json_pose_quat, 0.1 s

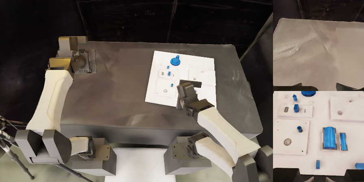R 216 -219 48, 64 -15 -76, -19 -98 3, 25. L 333 248 212, 72 0 -69, 0 -100 0, 73. Camera -145 14 821, 51 0 -86, -1 -100 -1
{"right": {"position": [0.216, -0.219, 0.048], "rotation": [0.049, 0.934, -0.082, 0.345], "gripper": 0.025}, "left": {"position": [0.333, 0.248, 0.212], "rotation": [0.000, 0.920, 0.002, 0.392], "gripper": 0.073}}

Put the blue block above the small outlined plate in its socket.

{"right": {"position": [0.227, -0.217, 0.052], "rotation": [0.041, 0.918, -0.100, 0.382]}, "left": {"rotation": [0.000, 0.920, 0.002, 0.391]}}
